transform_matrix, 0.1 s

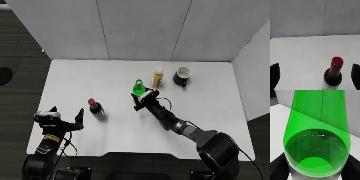R 401 28 165, 73 62 -29, 65 -76 0, 60. L 240 296 321, 88 -2 -47, -3 -100 -1, 100. Camera 56 21 942, 42 3 -91, 4 -100 -1
right matrix: 0.216 0.649 0.729 0.401 0.188 -0.761 0.621 0.028 0.958 0.003 -0.286 0.165; gripper: 0.060
left matrix: 0.466 -0.031 0.884 0.240 -0.027 -0.999 -0.020 0.296 0.884 -0.015 -0.466 0.321; gripper: 0.100

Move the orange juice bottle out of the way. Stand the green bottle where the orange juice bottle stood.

right matrix: 0.228 0.654 0.722 0.400 0.201 -0.757 0.622 0.033 0.953 0.003 -0.304 0.134; gripper: 0.019
left matrix: 0.457 0.068 0.887 0.238 0.018 -0.998 0.068 0.319 0.889 -0.015 -0.457 0.335; gripper: 0.101
